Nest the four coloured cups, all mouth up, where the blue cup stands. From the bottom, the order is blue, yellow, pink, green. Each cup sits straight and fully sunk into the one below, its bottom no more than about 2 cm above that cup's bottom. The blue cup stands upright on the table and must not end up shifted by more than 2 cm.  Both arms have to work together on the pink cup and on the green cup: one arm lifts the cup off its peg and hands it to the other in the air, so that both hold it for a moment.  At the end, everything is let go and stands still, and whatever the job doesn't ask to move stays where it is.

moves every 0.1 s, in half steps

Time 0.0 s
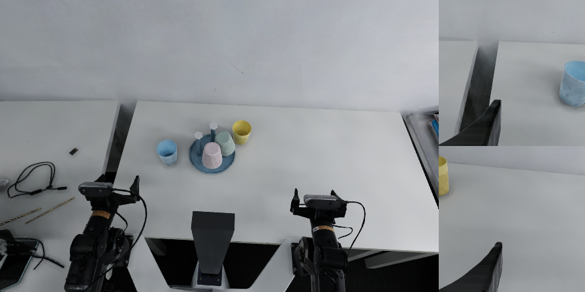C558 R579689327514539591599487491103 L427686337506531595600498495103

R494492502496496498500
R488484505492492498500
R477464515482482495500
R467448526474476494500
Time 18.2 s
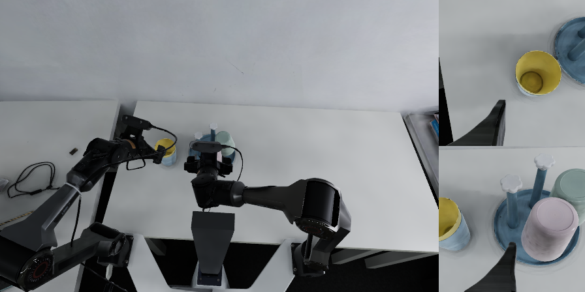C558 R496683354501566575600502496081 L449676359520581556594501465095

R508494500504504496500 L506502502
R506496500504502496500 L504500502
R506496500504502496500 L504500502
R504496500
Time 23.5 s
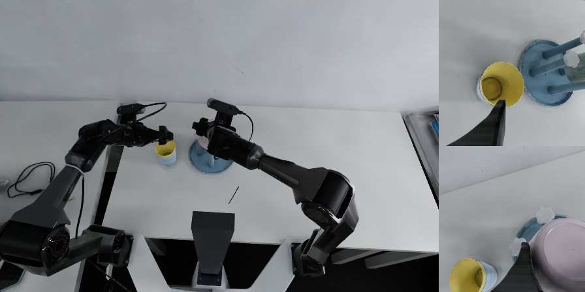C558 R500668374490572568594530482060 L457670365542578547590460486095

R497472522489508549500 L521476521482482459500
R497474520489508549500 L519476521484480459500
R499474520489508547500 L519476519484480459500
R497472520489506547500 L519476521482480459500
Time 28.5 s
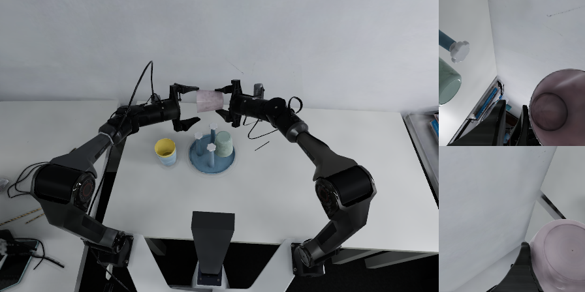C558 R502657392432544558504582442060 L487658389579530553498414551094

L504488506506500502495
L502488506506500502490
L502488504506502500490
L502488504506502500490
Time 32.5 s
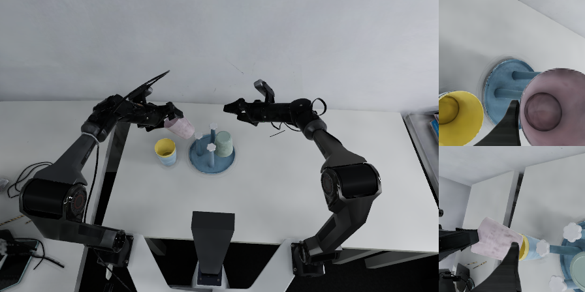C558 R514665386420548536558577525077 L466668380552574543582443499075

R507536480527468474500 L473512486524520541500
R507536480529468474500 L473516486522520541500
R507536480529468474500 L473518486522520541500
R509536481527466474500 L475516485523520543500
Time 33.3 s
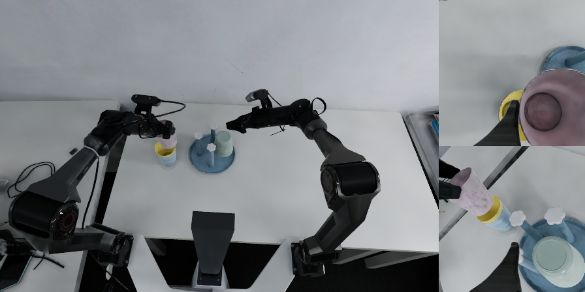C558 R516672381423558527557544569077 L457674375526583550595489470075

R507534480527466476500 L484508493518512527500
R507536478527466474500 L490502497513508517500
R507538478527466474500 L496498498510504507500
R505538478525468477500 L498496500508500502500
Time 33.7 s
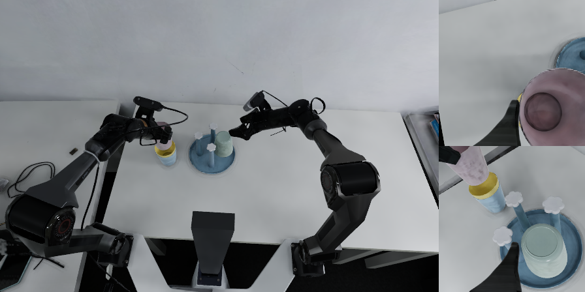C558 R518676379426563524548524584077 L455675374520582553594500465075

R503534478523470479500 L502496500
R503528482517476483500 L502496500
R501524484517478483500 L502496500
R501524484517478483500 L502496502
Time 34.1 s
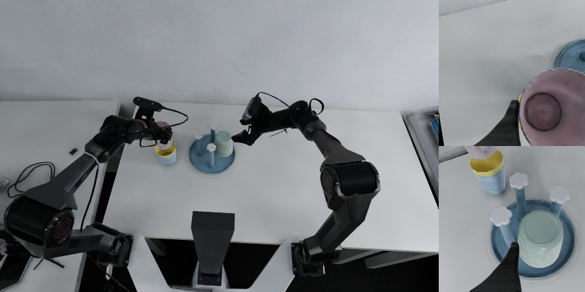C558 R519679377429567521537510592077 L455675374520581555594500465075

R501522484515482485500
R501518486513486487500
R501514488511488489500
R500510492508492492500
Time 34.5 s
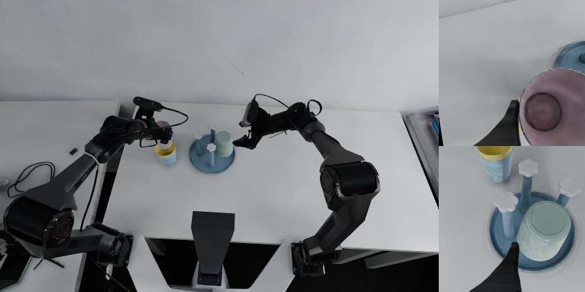C558 R520681376431570520530502595077 L455674374520581555594500465075

R500506494504496494500
R498506494
R498504496
R498502496
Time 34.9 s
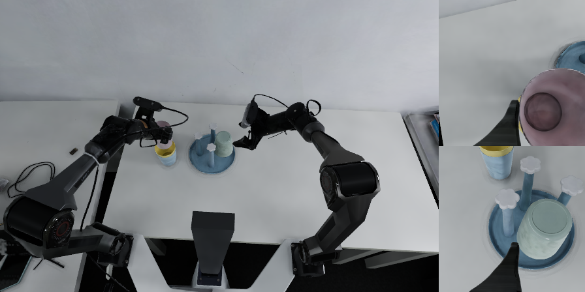C558 R520682375432571520528501596077 L455675374520581555594500465075

R498502496
R498502496
hold
hold
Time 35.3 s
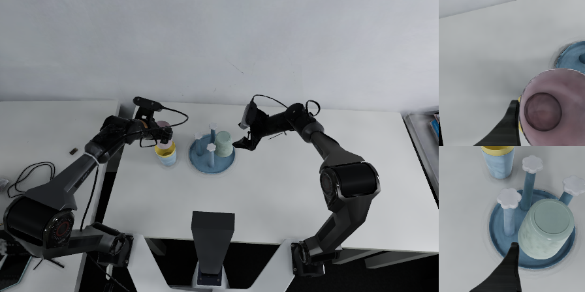C558 R519682375433571520528500596077 L455675374520581555594500465075

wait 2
R498502500500500500495 L500516500
R498504500500500500495 L498534500
R486514505 L498560500
R477526509 L498576500
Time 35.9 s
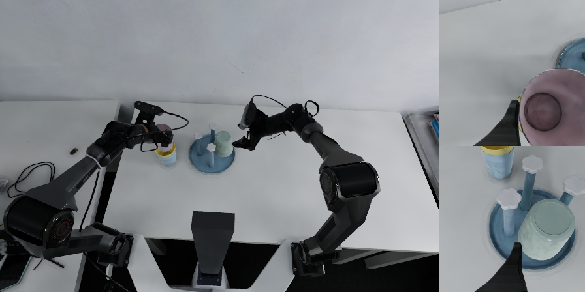C558 R519682375433572520528500596072 L455678374520580556594500465075

R473530510 L498576502
R469538512 L500566504
R467540514 L500552506
R469538514 L500542504
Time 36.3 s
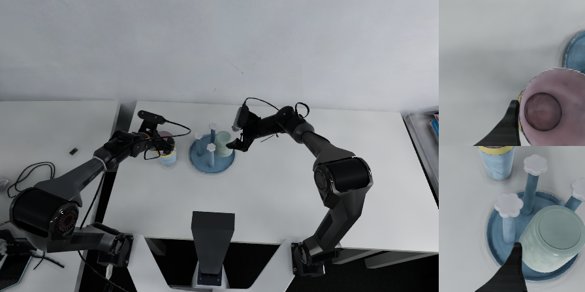C558 R514687376433572520528499596072 L455689374521580556594500465075

R473532512 L500536502
R477526511 L498532502
R482520509 L498526502
R484516509 L500522502
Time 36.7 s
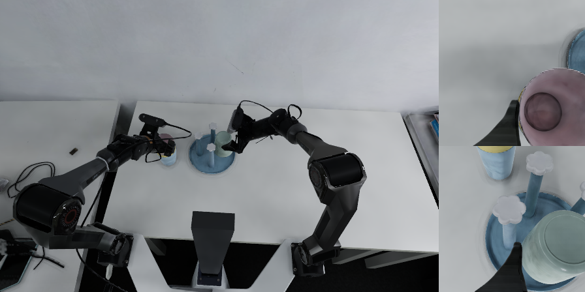C558 R510691377433572520528500596072 L455693374521580556594500465075

R486514509 L498518502
R485516511 L498518500
R485516511 L498518500
R485514511 L498518500
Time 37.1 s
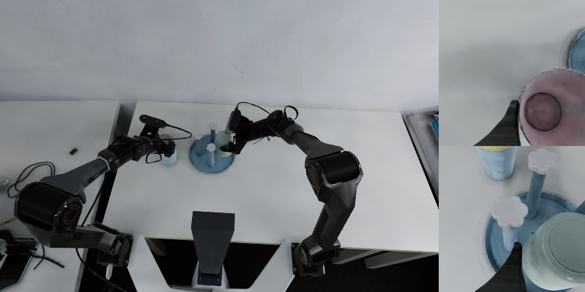C558 R509694377434572519528500596072 L455694374521580556594500465075

R489508511502500504495 L498514500498500500520
R493502510502500504495 L498512500498500500520
R496502508502500502490 L498510500496500502511
R496504506500500502490 L498512498
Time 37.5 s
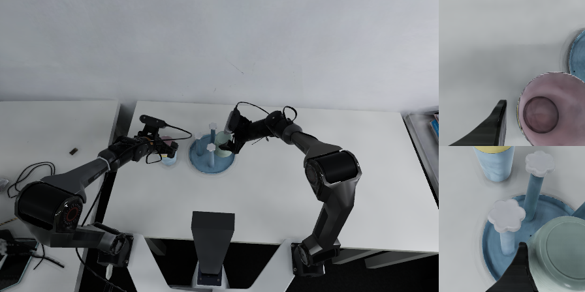C558 R508694378433572521529499596062 L455695374521580557594500465094

R498504506500500502490 L498512498
R496504504500500502490 L498510498
R498504504500500500495 L498506498
R498504504500500500495
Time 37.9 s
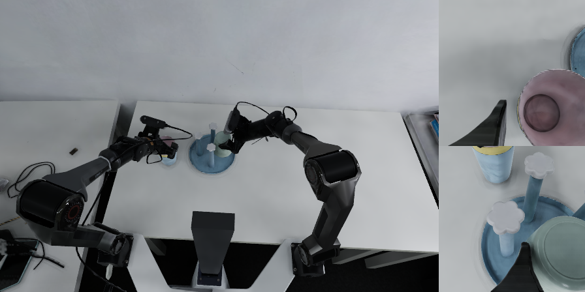C558 R507694379433571521529499596060 L455696374520581556594500465094

R500504502500500500495
R500504502500500500505
hold
hold
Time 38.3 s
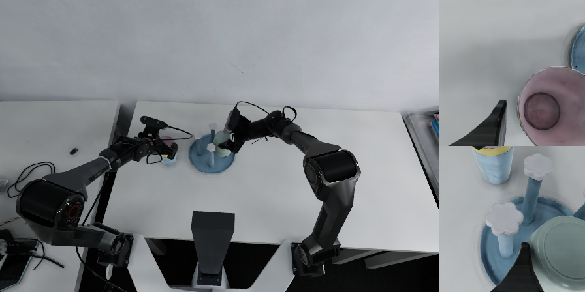C558 R507694379432571521529499596060 L455696374520581555594500465094

hold
R502486498 L496484492
R502468498 L493472484
R502428498 L490450475500498494500
R500390496 L492434468499498490500
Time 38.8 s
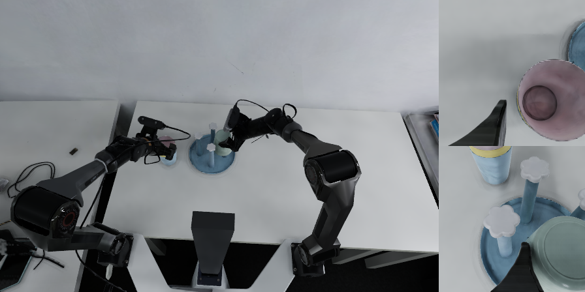C558 R508691380433572521529500596060 L454693371520582554594499466094

R500374494498500502500 L499438478497494484500
R500376492498502504500 L505450490495492480500
R501402490496504504500 L506464498495492482500
R502426492488510509500 L510468501495492476500
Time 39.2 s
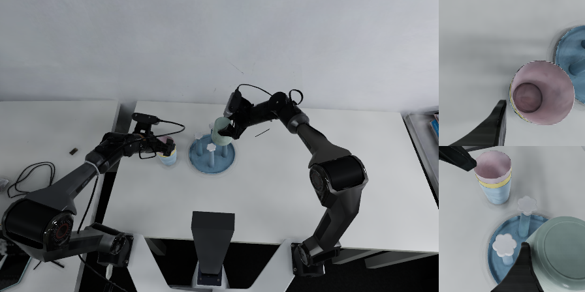C558 R507674380432571520531503595060 L454686369525582551595489471094

R502438496483516515500 L512466505492490472500
R502452500477522519500 L517464509490488469500
R502458504473528524500 L519464509490486467500
R500462506471530526500 L519468509488486467500
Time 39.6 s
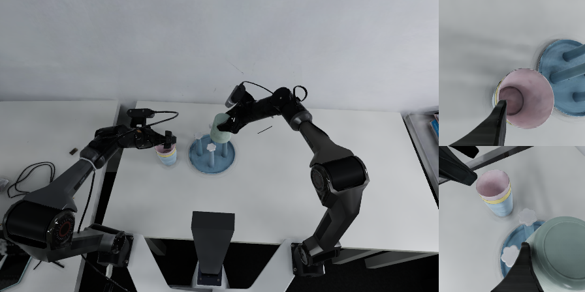C558 R506670381429567520542518589060 L457681370535580549594472479094

R498466506470530528500 L519470509488486467500
R498470506468530528500 L517470509488488469500
R496474506468530528500 L517470509488488469500
R498478506466530528500 L519470511486488467500
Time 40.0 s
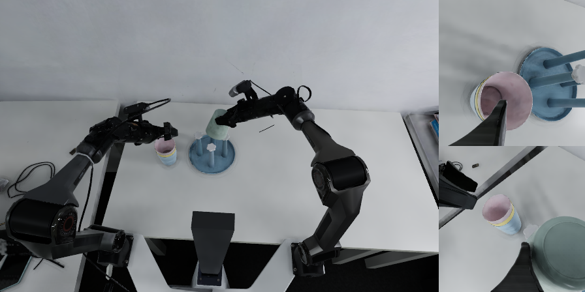C558 R505666383423560522552539576060 L459677372545576547588454490094

R498482506466532528500 L519470511486486467500
R500482506465532526500 L519470511486486467500
R500482508467532526500 L519470509486484467500
R501480510467532526500 L517468511486484465500
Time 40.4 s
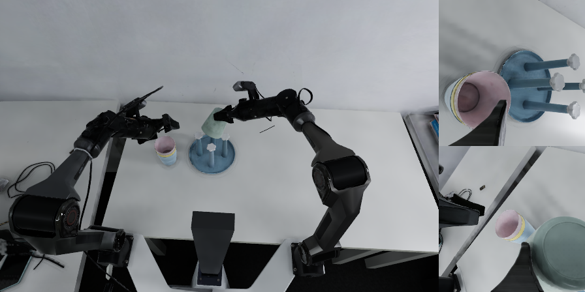C558 R504666384419554523557560557060 L462673373554572545580440501094

R501478510470532528500 L517468511488484465500
R501476510470532528500 L517466511488486465500
R501476510469532526500 L519466511488486465500
R500472508469532526500 L519466511486486465500
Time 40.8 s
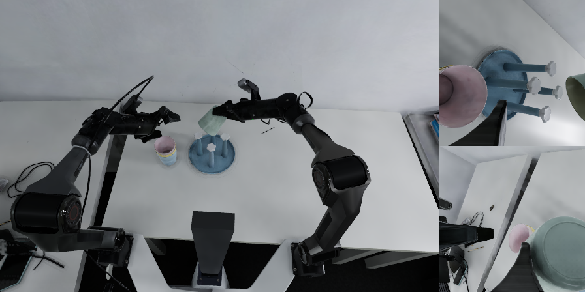C558 R504665386417549528556576534060 L464668375562564545567427512094

R500470508470532528500 L519466511486484467500
R498468506470532528500 L517466511486484467500
R496468504470532528500 L517466511488484465500
R496468504472530528500 L515466511488486465500
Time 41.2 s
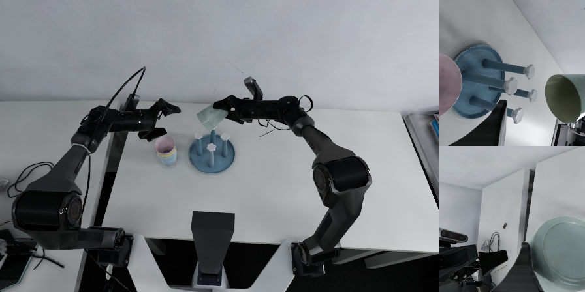C558 R504664389417544536549587508060 L466664377568556547551418524094

R496468502472530528500 L517466511488486465500
R496468502472530528500 L517466511486486465500
R496466502470530528500 L517466511486486465500
R496466502469530526500 L517466511486486465500
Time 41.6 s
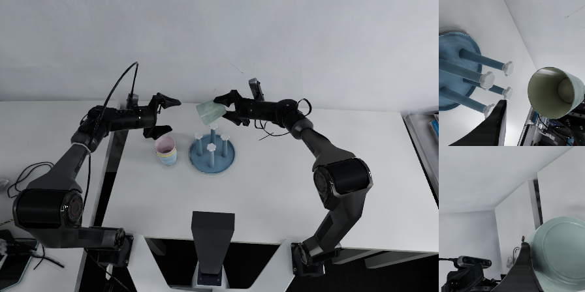C558 R504663391419540543537592484060 L469660379574547549533412535094

R496466502471530526500 L517464511488486465500
R496468502471528526500 L517466509488486467500
R496470500475526525500 L514470507488488471500
R498472498481520521500 L510480505491490477500
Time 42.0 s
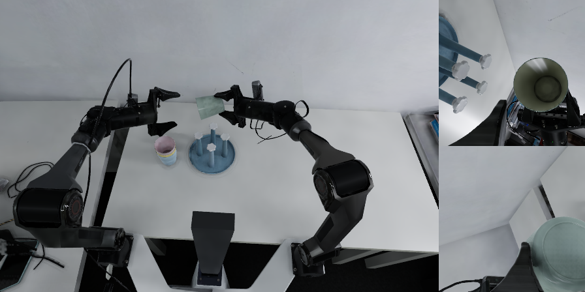C558 R503661392422538550521591464060 L471654381577538552516411542094

R498472498485518517500 L510484505491490479500
R498472498485518517500 L510484505491490479500
R498472496485518517500 L510486505491490479500
R500472494491512513500 L508492504493494484500
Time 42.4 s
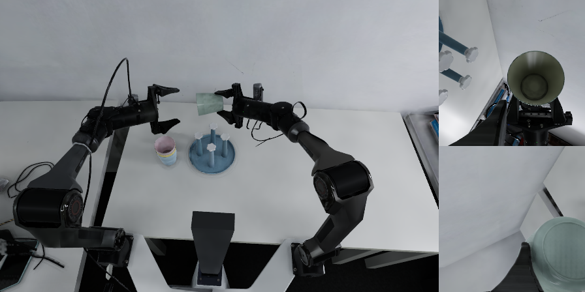C558 R503660393425538554511588454060 L472652382578533554505412546094

R500474494493510510500 L508494502495494488500
R500474494493508510500 L508494500495494488500
R500476494496506508500 L506498500496496492500
R500476492500502506500 L504498498498498494500
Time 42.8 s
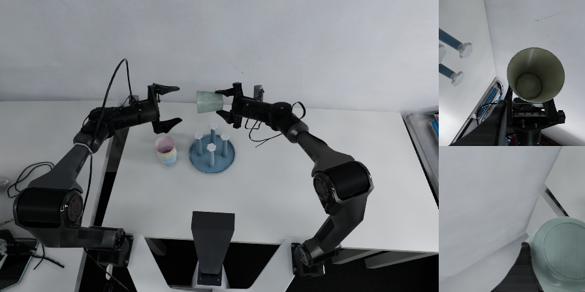C558 R503660394426538556504585448060 L473651382578530555499413549094

R499476490
R499476490
R499476490
R499476490
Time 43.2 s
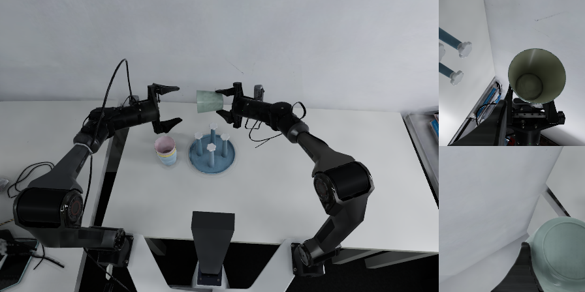C558 R503659394426537556504586449060 L473651382578530555498413549094

R500480492
R500488494
R500496496
hold
